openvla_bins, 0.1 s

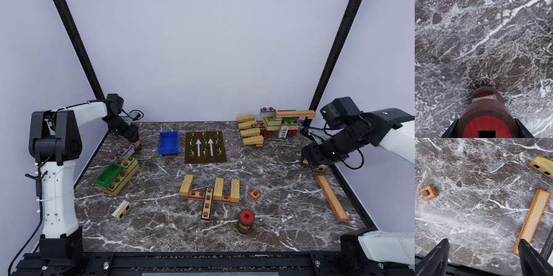R 337 74 615, -10 44 89, 96 -18 20, 63. L -362 -3 916, 15 46 88, 94 21 -27, 51. Camera 660, -1 -76 -65

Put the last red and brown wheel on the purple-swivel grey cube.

128 128 128 128 128 128 173 128 128 128 128 126 126 26
